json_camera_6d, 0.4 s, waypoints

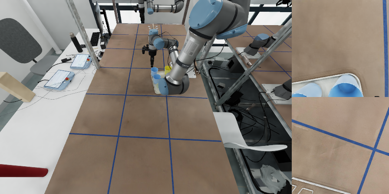R -51 -1048 1599, 3 59 81, -29 -77 57, 88. L 63 -331 1174, 0 66 75, 6 -75 66, 87. Camera 914, -1 -58 -82
{"right": {"position": [-0.051, -1.048, 1.599], "rotation": [-0.956, 0.251, -0.154, -0.293, -0.766, 0.572], "gripper": 0.088}, "left": {"position": [0.063, -0.331, 1.174], "rotation": [-0.998, -0.048, 0.039, 0.062, -0.752, 0.656], "gripper": 0.087}}

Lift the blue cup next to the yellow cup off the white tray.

{"right": {"position": [-0.051, -1.048, 1.599], "rotation": [-0.956, 0.251, -0.154, -0.293, -0.766, 0.572], "gripper": 0.088}, "left": {"position": [0.090, -0.351, 1.187], "rotation": [-0.999, -0.031, 0.034, 0.046, -0.753, 0.657], "gripper": 0.087}}
